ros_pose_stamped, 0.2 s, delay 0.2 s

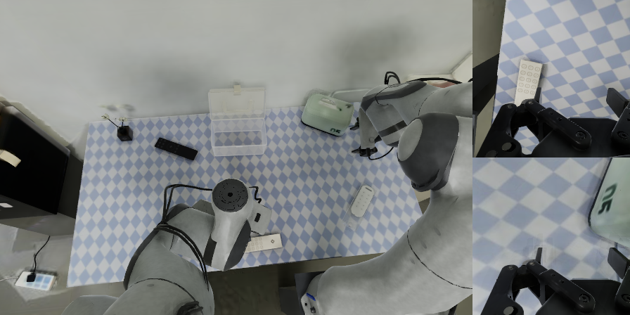R 526 -458 22, 21 27 -94, 98 -12 18, 88. L 244 15 109, 6 -5 -100, 96 29 4, 88. Camera 74 35 950, 41 -4 -91, -9 -100 0
right_pose: {position: {x: 0.5263, y: -0.4577, z: 0.0221}, orientation: {x: -0.728, y: -0.663, z: -0.169, w: 0.029}}
right_gripper: {position: 0.0876}
left_pose: {position: {x: 0.2441, y: 0.0145, z: 0.1088}, orientation: {x: 0.597, y: 0.801, z: -0.003, w: 0.040}}
left_gripper: {position: 0.0876}

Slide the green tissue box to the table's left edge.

right_pose: {position: {x: 0.5413, y: -0.4675, z: 0.0207}, orientation: {x: -0.740, y: -0.655, z: -0.151, w: 0.038}}
left_pose: {position: {x: 0.2688, y: 0.0602, z: 0.1434}, orientation: {x: 0.553, y: 0.831, z: -0.020, w: 0.051}}
